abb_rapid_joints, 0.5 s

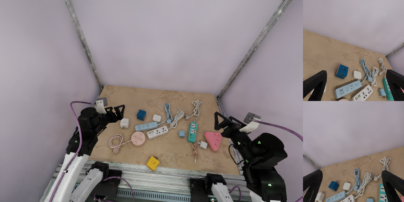R joints 0 34 64 -36 -11 25, 225 -272 423, 97 19 -12, 12 -89 -43, 88. L joints -5 42 51 -25 13 -27, 282 247 337, 91 -30 -27, -13 -86 50, 88. Camera -90 42 871, 64 3 -77, 9 -100 3
T_ROB_R: MoveAbsJ [0.2,34.3,63.5,-36.0,-10.5,24.8], vmax, fine, tool0;
T_ROB_R: g_MoveTo 88.2;
T_ROB_L: MoveAbsJ [-5.5,42.1,50.8,-25.2,12.6,-27.3], vmax, fine, tool0;
T_ROB_L: g_MoveTo 88.2;

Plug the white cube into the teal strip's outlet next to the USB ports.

T_ROB_L: MoveAbsJ [-8.8,74.7,60.2,-44.5,-1.1,-12.1], vmax, fine, tool0;
